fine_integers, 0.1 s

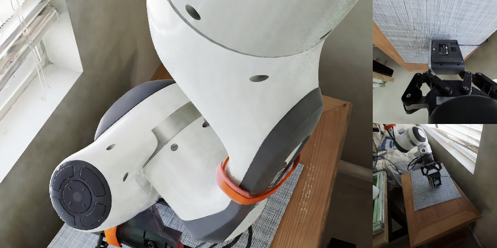R 436 -33 98, -1 -65 -76, 100 -1 0, 79. Camera 278 353 748, 20 -57 -80, -94 -33 0
43640,-3262,9811,18271,18027,-6748,7883

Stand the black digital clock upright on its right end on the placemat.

43540,-3270,9270,18308,18038,-6744,3813
